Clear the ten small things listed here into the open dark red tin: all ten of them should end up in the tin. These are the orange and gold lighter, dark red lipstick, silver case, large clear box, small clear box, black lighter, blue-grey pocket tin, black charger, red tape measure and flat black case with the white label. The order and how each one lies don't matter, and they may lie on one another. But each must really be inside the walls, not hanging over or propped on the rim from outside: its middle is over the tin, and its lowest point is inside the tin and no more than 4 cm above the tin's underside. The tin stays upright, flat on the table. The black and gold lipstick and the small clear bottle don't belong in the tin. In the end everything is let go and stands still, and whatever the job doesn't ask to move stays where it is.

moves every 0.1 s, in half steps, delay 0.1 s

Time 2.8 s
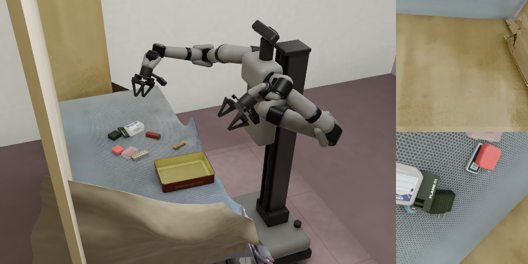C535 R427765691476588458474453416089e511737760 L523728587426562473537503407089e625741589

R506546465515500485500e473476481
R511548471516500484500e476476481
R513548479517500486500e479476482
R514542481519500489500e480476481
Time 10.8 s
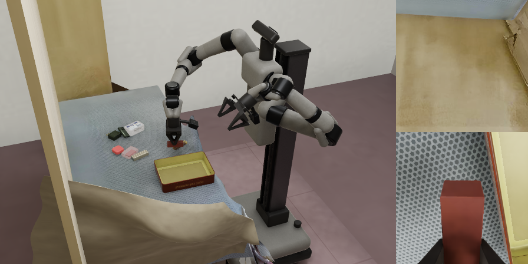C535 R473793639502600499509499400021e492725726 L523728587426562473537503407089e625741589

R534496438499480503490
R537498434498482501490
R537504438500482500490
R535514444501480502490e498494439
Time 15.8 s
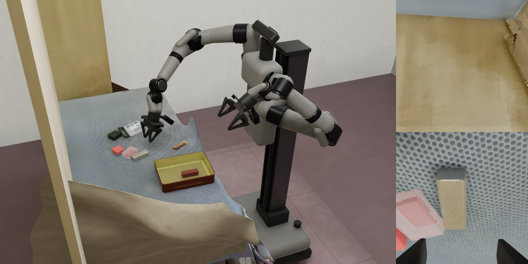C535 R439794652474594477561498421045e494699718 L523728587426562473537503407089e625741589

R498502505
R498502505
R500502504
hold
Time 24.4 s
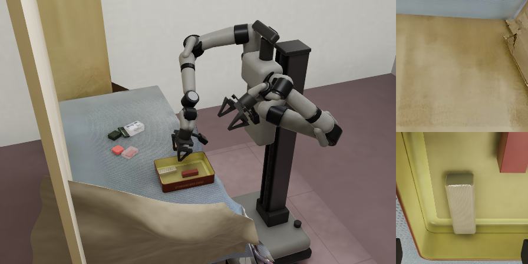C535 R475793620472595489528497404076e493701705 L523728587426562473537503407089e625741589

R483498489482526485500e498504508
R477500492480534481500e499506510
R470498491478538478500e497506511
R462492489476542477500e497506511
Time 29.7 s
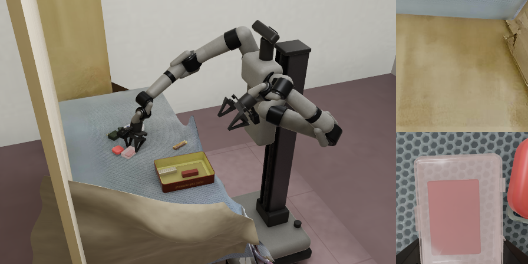C535 R420814657480594471417499556049e490720707 L523728587426562473537503407089e625741589

R499462494
R499444494
R493430499
R497430499
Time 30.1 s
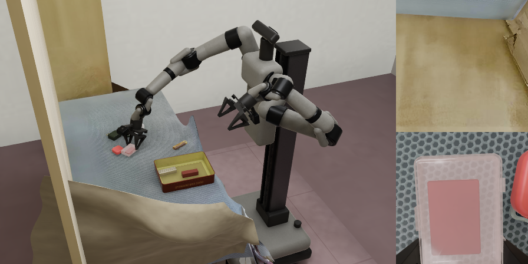C535 R421806655481593470416501555049e490716709 L523728587426562473537503407089e625741589

R503434496
R514444488
R520450482
R514472488
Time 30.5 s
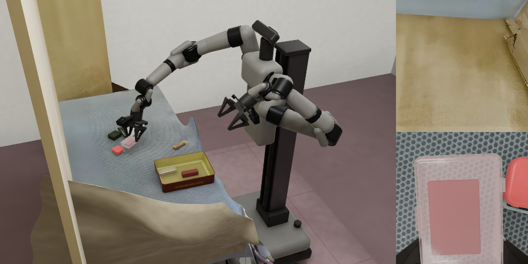C535 R423795653481593470417500555049e490711712 L523728587426562473537503407089e625741589

R503486496
R499496503
hold
hold
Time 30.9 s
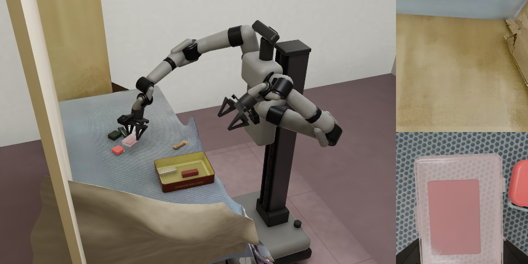C535 R423794653480593470417500555049e490709713 L523728587426562473537503407089e625741589

hold
hold
hold
hold
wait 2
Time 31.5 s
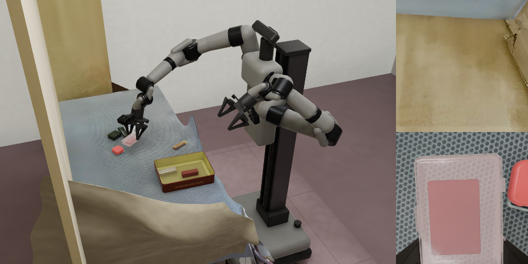C535 R423793653480593470416500555049e490709713 L523728587426562473537503407089e625741589

hold
R520500482500490500490
R537498463500480500490
R546496451498472501490
R548492446498470501490
R547494444498470501490
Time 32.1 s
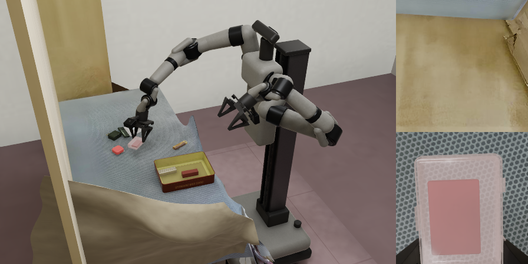C535 R433793646486594468409500541049e490708713 L523728587426562473537503407089e625741589

R545494445499470503490
R549496441498470501490
R549496441498468501490
R549496441497468502490
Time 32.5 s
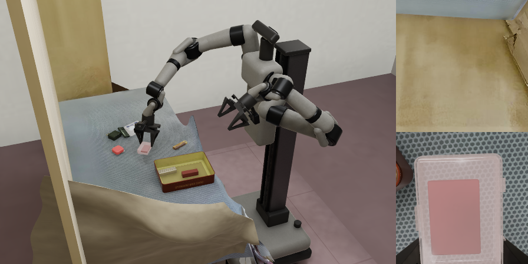C535 R443793635493594466402500521049e491706710 L523728587426562473537503407089e625741589

R550496442498470501490
R550496442498470501490
R552496441498468501490
R552498441498468501490
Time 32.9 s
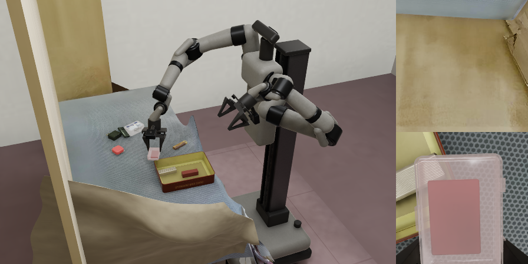C535 R453793625499594465400500501049e491706705 L523728587426562473537503407089e625741589

R552500441498468501490
R552506441497468499490
R551512444497468499490
R548526450500474500490
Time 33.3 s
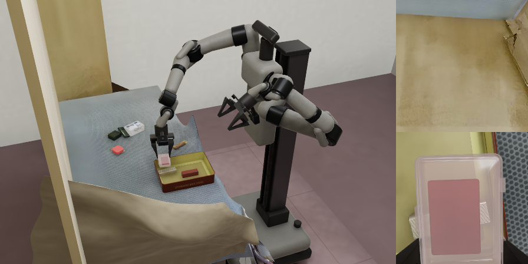C535 R464794614507593465402500479049e492706699 L523728587426562473537503407089e625741589

R542538456500480500490
R533552465499488498490
R527566478
R511566491
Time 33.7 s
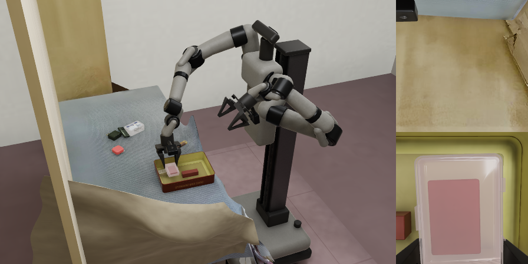C535 R470802607510593466405500470049e493711693 L523728587426562473537503407089e625741589

R503558496
R501542497
R503534496
R500520496498500501514
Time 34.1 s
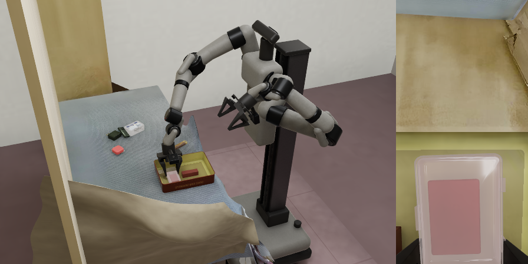C535 R470811607511593466404500470049e493717690 L523728587426562473537503407089e625741589

R499510498498500501510
R499504498498500501509
hold
hold
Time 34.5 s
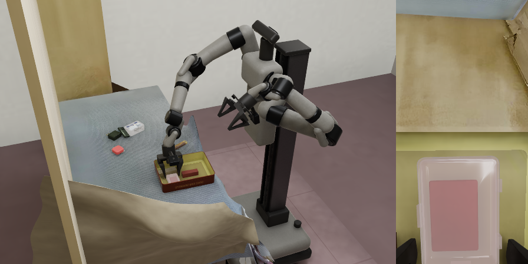C535 R470812607510593465404499471057e494717690 L523728587426562473537503407089e625741589

hold
R500480500
R500454500
R496434505
R487426514
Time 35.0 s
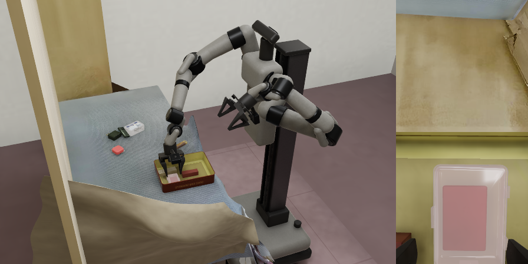C535 R472806607511593465405499469057e493714692 L523728587426562473537503407089e625741589

R485426522501500502512
R487428526503500501512
R489456517502502499507
R491482505
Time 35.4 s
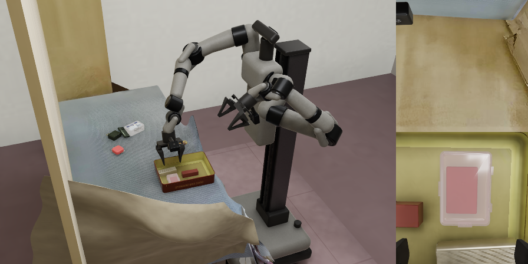C535 R469793610509594466405498469068e493706696 L523728587426562473537503407089e625741589

hold
hold
hold
hold
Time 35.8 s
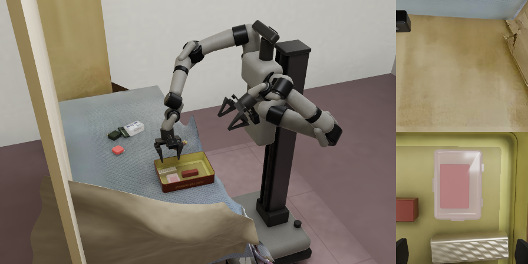C535 R469793610509593466405498469068e493705697 L523728587426562473537503407089e625741589

hold
hold
hold
R484498504497508499500e498502508
R434492516489530501500e493512524
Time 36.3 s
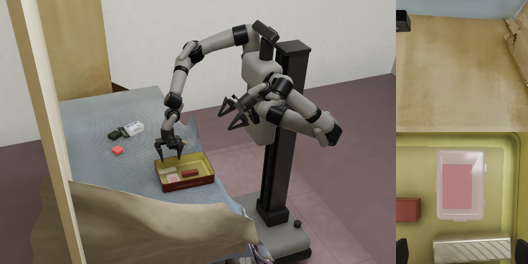C535 R469793610511593465405500470068e492705698 L523728587426562473537503407089e625741589

R364490548481560503500e487522546
R306498603480586502500e484530566
R284514659485600502500e488538578
R299524698491602500500e491538578
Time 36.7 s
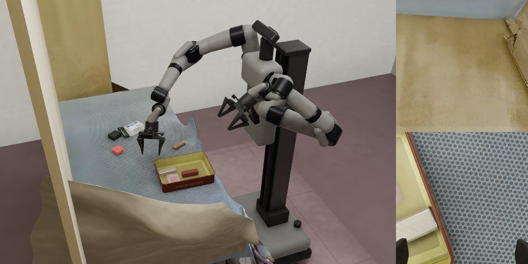C535 R435789625486586451403497524068e490710708 L523728587426562473537503407089e625741589

R339534713496592497500e497534573
R387534693501574497500e501528559
R438526631503546498500e502518536
R478514556502518499500e501508513
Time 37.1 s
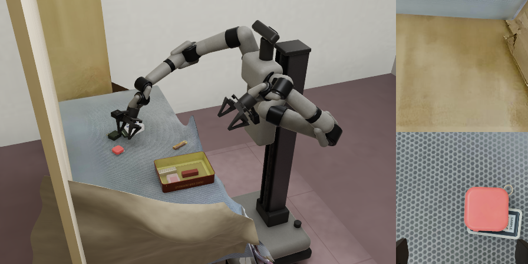C535 R410794663463586465429498570068e490715719 L523728587426562473537503407089e625741589

hold
R501498493
R500498496
R500498496
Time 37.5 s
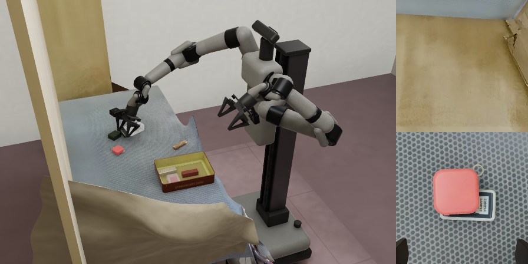C535 R410795663463586465430499571068e490715720 L523728587426562473537503407089e625741589

hold
R498498497
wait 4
R491516489
R485534476502496499500
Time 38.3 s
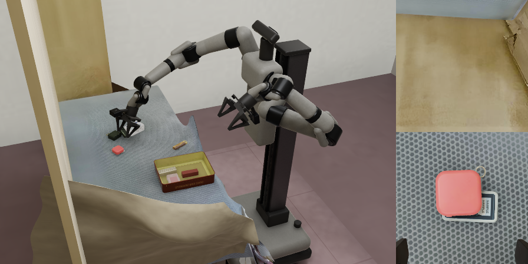C535 R409795663463586465430499572068e490717717 L523728587426562473537503407089e625741589

R483550466499492498500
R486556462499494498500
R488546470
R494538473
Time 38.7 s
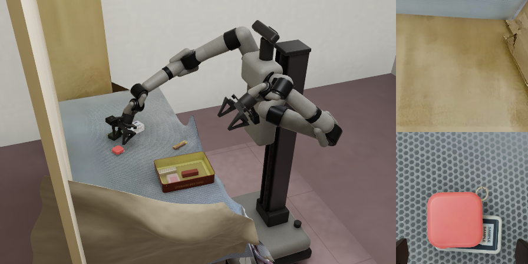C535 R404805658464586465428498570068e489720707 L523728587426562473537503407089e625741589

R497526481
R498524488
R498520492
R501518493
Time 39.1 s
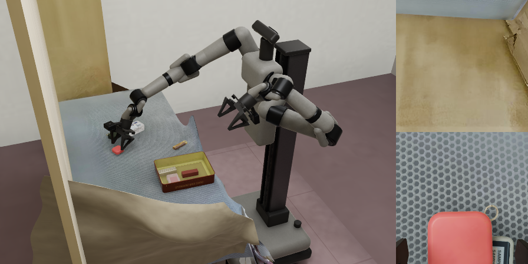C535 R403808655464586464428498569068e489723698 L523728587426562473537503407089e625741589

R501516493
R502516495
R503516496
R503518496
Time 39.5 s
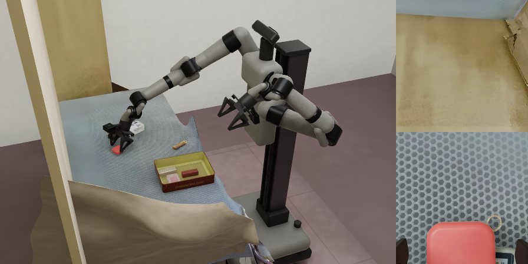C535 R402810654463586464428498569068e490724696 L523728587426562473537503407089e625741589

R502512499500498500460
R507508496499498498460
R503502498499500498460
R500500500500500500460
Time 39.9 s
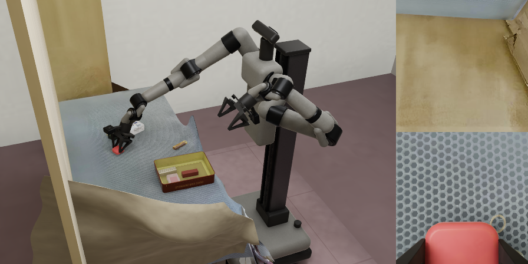C535 R402812654464586464428498569044e490726695 L523728587426562473537503407089e625741589

R500500500500500500460
R500500500500500500460
R500492500
R500486500
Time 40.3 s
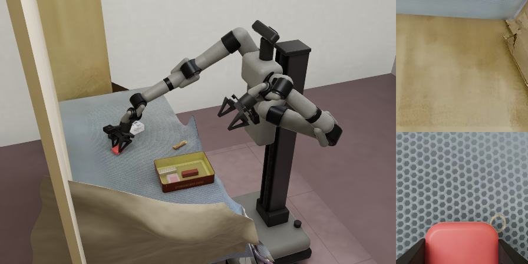C535 R403812653464586464428499569044e490725695 L523728587426562473537503407089e625741589

R498480505
R494472506
R489458509
R488450511
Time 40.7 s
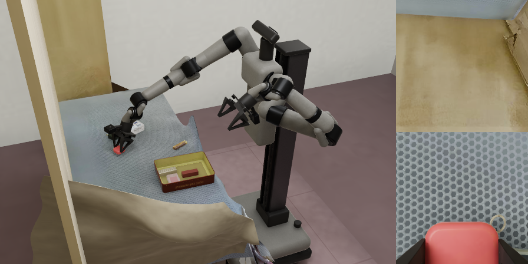C535 R404808652466586463427501568044e490721696 L523728587426562473537503407089e625741589

R493438508
R498430501
R508436498
R517448497
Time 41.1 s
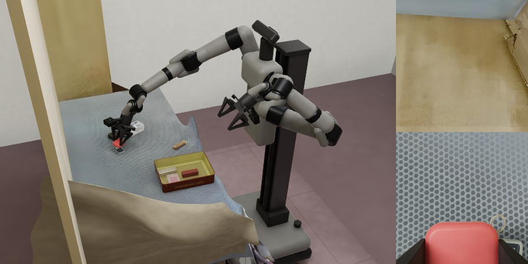C535 R405797650465586462427500569044e490716701 L523728587426562473537503407089e625741589

R511472503
R500490509
R497498511
R497500511
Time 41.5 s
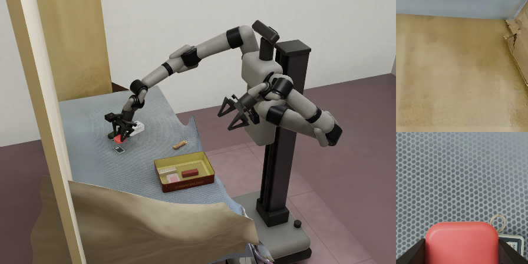C535 R407793650464586463427500569044e489714705 L523728587426562473537503407089e625741589

R500500504
R500500504
hold
R498498505
R500500504
R499498503
hold
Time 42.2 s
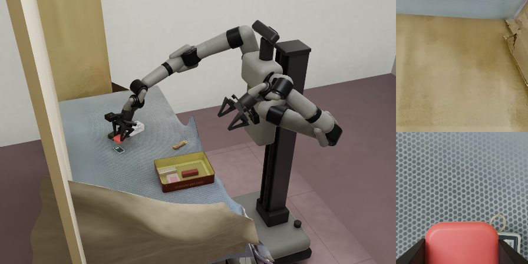C535 R407793651464586463428500569044e489713706 L523728587426562473537503407089e625741589

hold
R521498488500490500490
R544496476500482500490
R553494468500480500490
R551490472500480500490
R550490470499478503490
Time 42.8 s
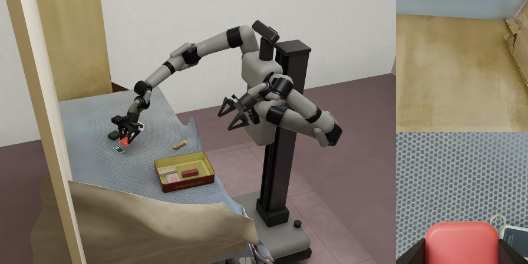C535 R418793644471587459418500558044e490712711 L523728587426562473537503407089e625741589

R553492468499478503490
R555494467498478501490
R554492465498478501490
R552492466498476501490
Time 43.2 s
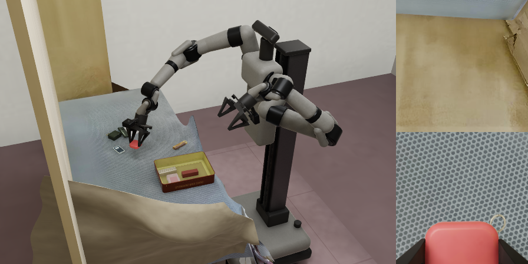C535 R430793638478586455410500544044e490711714 L523728587426562473537503407089e625741589

R556494464498476501490
R554494465501476502490
R557494466501476502490
R556494464499476503490
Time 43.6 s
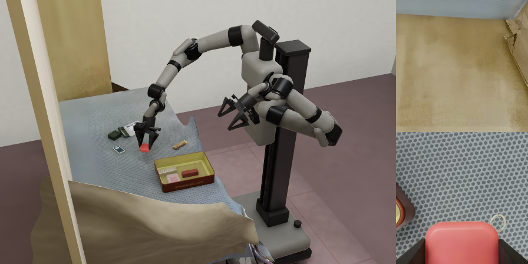C535 R442793631485587452404500529044e491709714 L523728587426562473537503407089e625741589

R558496461498474501490
R557496462498476501490
R560494460498474501490
R563494456498474501490
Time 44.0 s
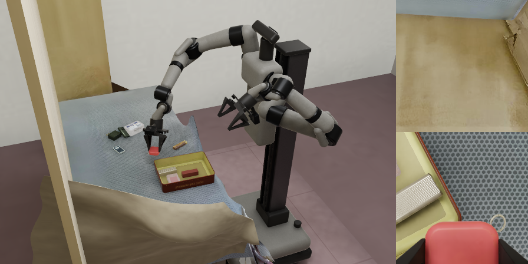C535 R453793625494587450401500513044e491708713 L523728587426562473537503407089e625741589

R562496459498474501490
R562496459498474501490
R564496458498474501490
R562494459498474501490
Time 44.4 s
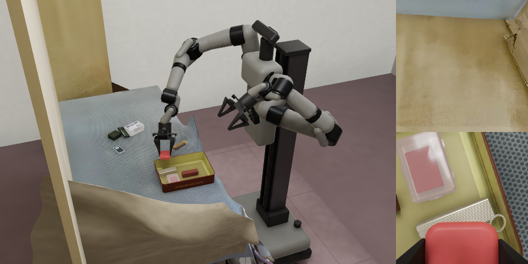C535 R465793617502586450400500497044e491707710 L523728587426562473537503407089e625741589

R564496458498474501490
R562500459498474501490
R565502460498474501490
R565508461500476500490
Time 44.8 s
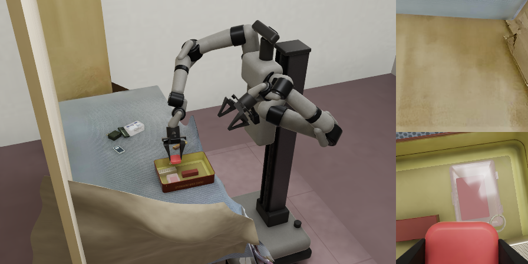C535 R477793610510586451402500480044e491708705 L523728587426562473537503407089e625741589

R563512461500478500490
R558526464498486501490
R551540467
R535558481
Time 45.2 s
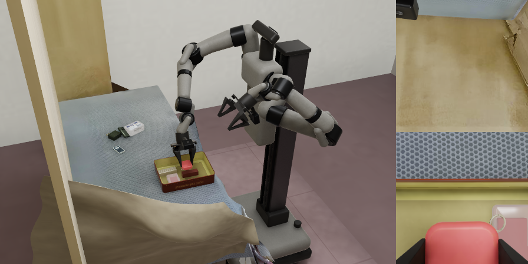C535 R489797603514586451404499470044e492711700 L523728587426562473537503407089e625741589

R523564487
R508558493
R504550495
R501538497
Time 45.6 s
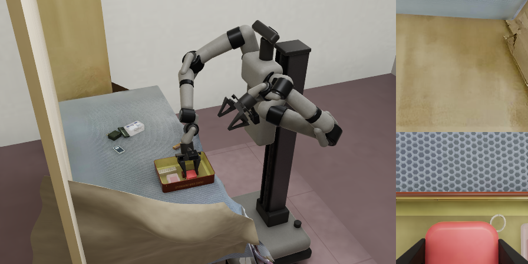C535 R491808602514586452404499471044e492718696 L523728587426562473537503407089e625741589

R503530496
R503516496500500500514
R501506497500500500511
R499502498498500501509
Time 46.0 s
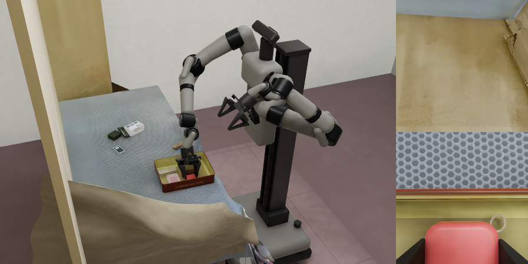C535 R492812602515586452404500470051e493721695 L523728587426562473537503407089e625741589

hold
hold
hold
hold
R500484500
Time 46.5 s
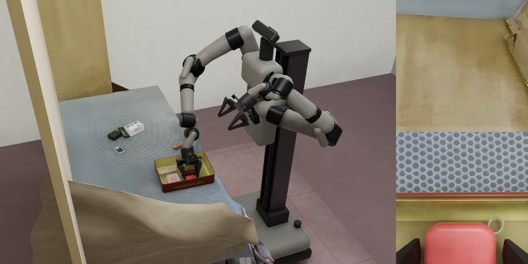C535 R492812601514586451404499471052e493720696 L523728587426562473537503407089e625741589

R499466503
R498448505
R491442509
R484438513
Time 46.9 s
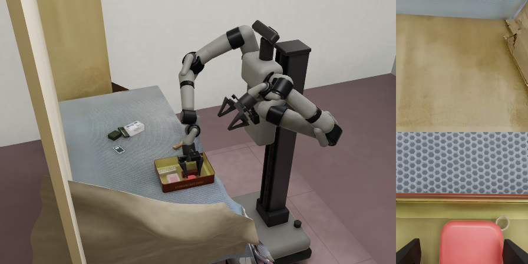C535 R493805602515586451405500469052e492716698 L523728587426562473537503407089e625741589

R487442521
R486448528502500499533
R485450531502500499533
R490468519502502499520
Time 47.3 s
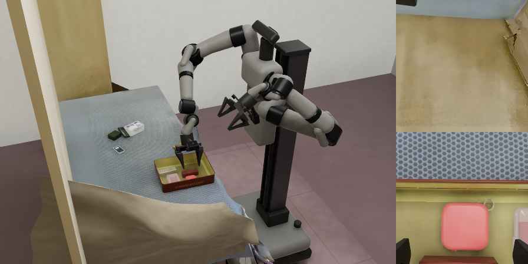C535 R491795607515586451405499469082e491710702 L523728587426562473537503407089e625741589

R495486507
R501496502
hold
R503498501
